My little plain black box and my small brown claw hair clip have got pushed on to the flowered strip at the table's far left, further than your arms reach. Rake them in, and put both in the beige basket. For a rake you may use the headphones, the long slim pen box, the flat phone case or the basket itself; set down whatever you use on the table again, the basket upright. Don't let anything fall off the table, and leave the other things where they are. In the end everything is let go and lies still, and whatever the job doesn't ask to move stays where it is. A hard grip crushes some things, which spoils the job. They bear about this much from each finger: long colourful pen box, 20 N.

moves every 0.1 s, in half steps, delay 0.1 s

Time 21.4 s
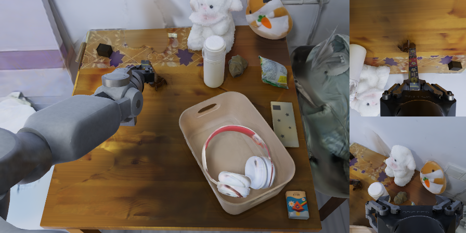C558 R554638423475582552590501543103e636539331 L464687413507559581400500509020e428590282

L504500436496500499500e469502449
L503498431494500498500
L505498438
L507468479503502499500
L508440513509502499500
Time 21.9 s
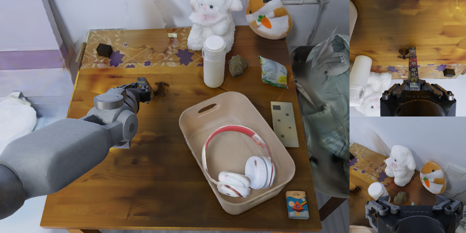C558 R554638423475582552590501543103e636539331 L463686397507561579400500509020e421589271

L492440546513500505500
L476468557512500508500
L472484550508500507500e507514515
L463494551507498509500e510520519
L461504556509498512500
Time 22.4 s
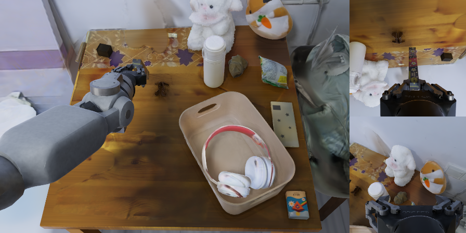C558 R554638423475582552590501543103e636539331 L460677408505554584401494510020e423588273

L460504558509498512500
L454504558509496512500
L454504560510496514500
L457506557508498513500
L457506557506498513500
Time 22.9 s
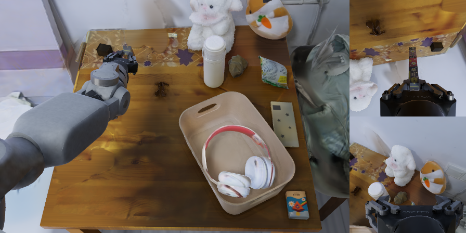C558 R554638423475582552590501543103e636539331 L451678423499547588402483508020e428593281

L451506561508496513500
L455504556508496513500e531532532
L454506554507496515500
L455504554508496513500
L462502548507496511500
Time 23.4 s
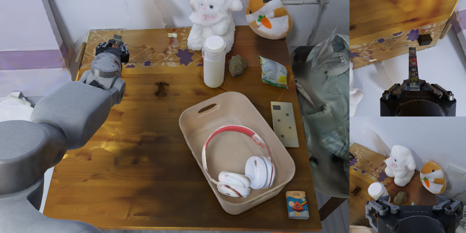C558 R554638423475582552590501543103e636539331 L442679437493541591405470506020e436599290

L465500532504496508500
L472498526504496508500
L479500524504498508500
L485504520
L482502515501498503500
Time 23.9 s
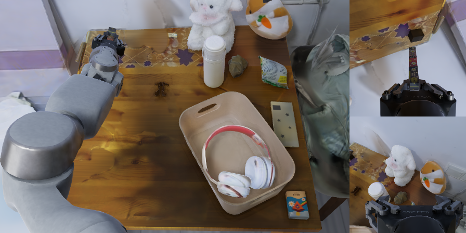C558 R554638423475582552590501543103e636539331 L437680445489538592407464504020e443604296

L483498513503496503500
L491500514
L492502512501498503500
L488498511502498505500
L490498511
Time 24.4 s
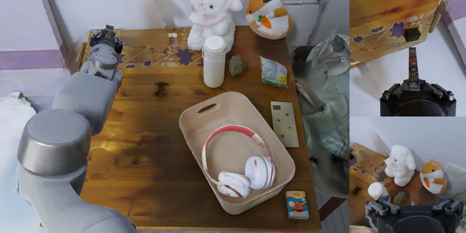C558 R554638423475582552590501543103e636539331 L434680448487536592408462502020e447606298

L494502506
L495500502
hold
hold
hold
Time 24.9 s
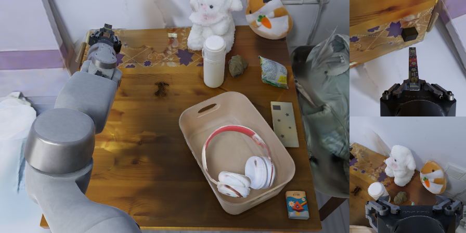C558 R554638423475582552590501543103e636539331 L433680449486535592408460501020e449608300

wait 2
L497510508
L495518515
L489520513
L483516511501498503500
L483518507
L490522503
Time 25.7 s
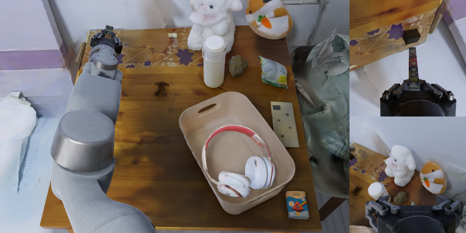C558 R554638423475582552590501543103e636539331 L433684452486535592408460502020e455613302

L489520500
L492516499
L492512499
L494508500
L492502493
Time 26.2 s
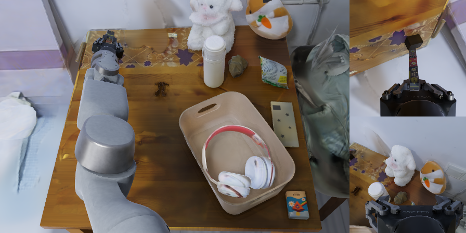C558 R554638423475582552590501543103e636539331 L432690452486535592408460501020e462619303

L490498486
L493498483498498499500
L502498484497498497500
L502498482494496492500
L493496476493490489500
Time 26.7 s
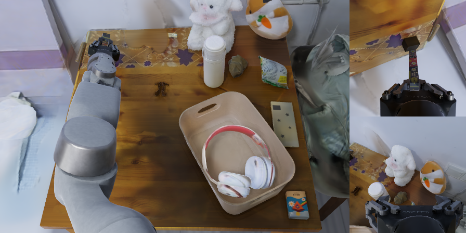C558 R554638423475582552590501543103e636539331 L429689449483536592408461499020e455615301

L490490473493482483500
L495490473493480476500
L497490471494478475500
L492490468495476473500
L497492465499476472500
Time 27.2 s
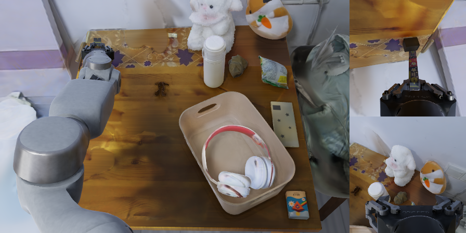C558 R554638423475582552590501543103e636539331 L424688442474545586404476484020e445608296

L499492466500478477500
L509498475499486485500
L511496481501492490500e483508481
L507498479501494490500e482508479
L504504478499494491500
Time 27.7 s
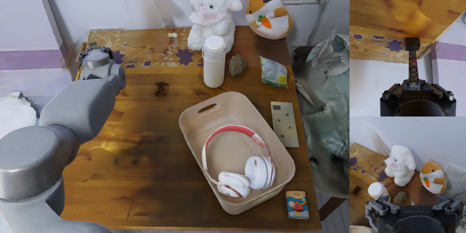C558 R554638423475582552590501543103e636539331 L422686434468550581406494467020e439607291

L506502483500494494500
L509500486500496494500
L507502487500496494500
L503502486499496496500
L505502485499496496500
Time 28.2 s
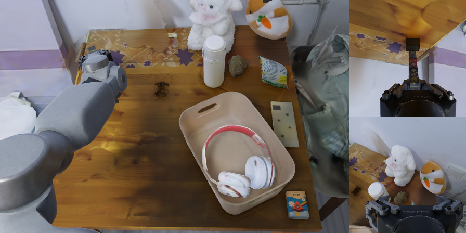C558 R554638423475582552590501543103e636539331 L423686430467551579408499462020e436607288

L503502491
L505502498
L503502497
L503502497
hold
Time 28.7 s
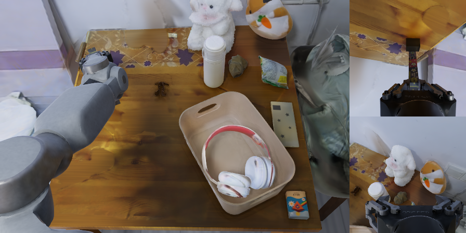C558 R554638423475582552590501543103e636539331 L423686428467552579408501460020e435607287

hold
hold
hold
L508500484496498499500
L516500467492498497500
L526496456489502496500
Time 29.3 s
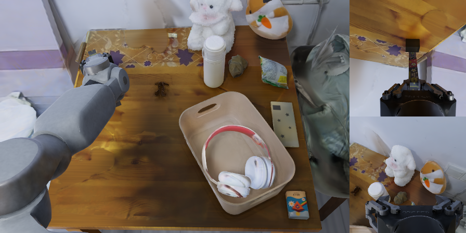C558 R554638423475582552590501543103e636539331 L423687426466554577409500459020e434606285

L531494449489502494500
L533492444487502493500
L538494439486502493500
L526490467493502495500
L527492465496502499500
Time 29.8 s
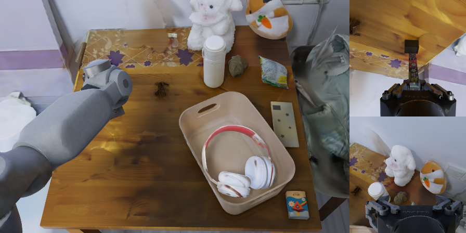C558 R554638423475582552590501543103e636539331 L429687412468564570409500459020e427601278

L527494446496500499500
L525494458e483504469
L529496459e485508469
L528498450
L526502456
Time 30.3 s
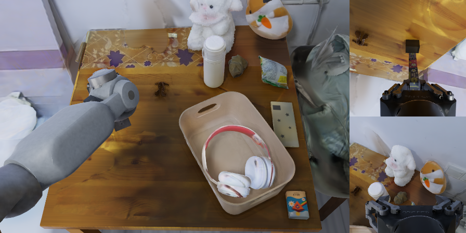C558 R554638423475582552590501543103e636539331 L434685401469566569409500459020e423601271

L516480484
L503460503504502501500
L495442513509500503500
L496446511509500503500
L501466509
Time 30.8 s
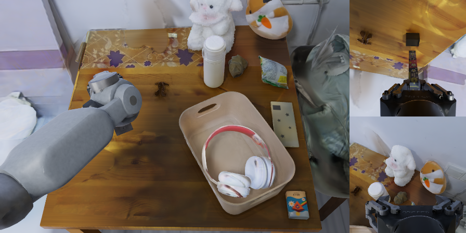C558 R554638423475582552590501543103e636539331 L436678397469564571409500460020e421599267

L498486506
L499496502
L499496502
L499496502
L497496501
L497496501
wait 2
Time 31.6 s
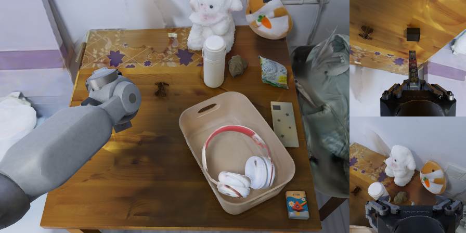C558 R554638423475582552590501543103e636539331 L436676397469562572408501460020e420598266

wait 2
L500502494508492490500
L498504487514482479500
L499512478516480474500
L500508481517480474500
L501510479517480474500
